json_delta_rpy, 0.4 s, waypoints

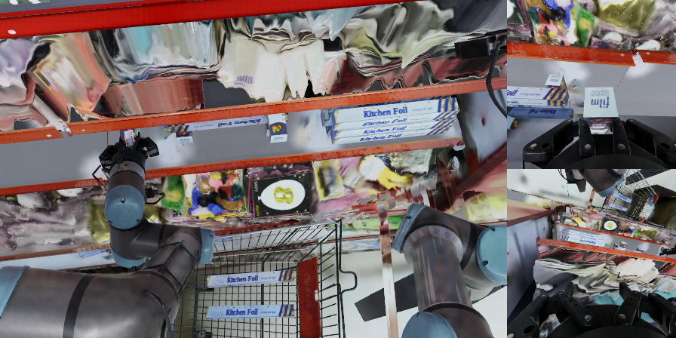R 321 -391 543, 53 -2 -85, 14 99 7, 87. L 641 213 118, 77 -19 -61, 23 97 0, 37. Camera 58 162 1226, 32 -16 -94, -45 -89 0

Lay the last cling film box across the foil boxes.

{"right": {"position": {"x": -0.9, "y": 0.5, "z": -0.5}, "rotation": {"roll": 0.0, "pitch": -0.1, "yaw": 0.0}}, "left": {"position": {"x": -24.1, "y": -124.3, "z": -4.0}, "rotation": {"roll": 0.1, "pitch": 0.5, "yaw": -6.5}, "grip": 0.00}}
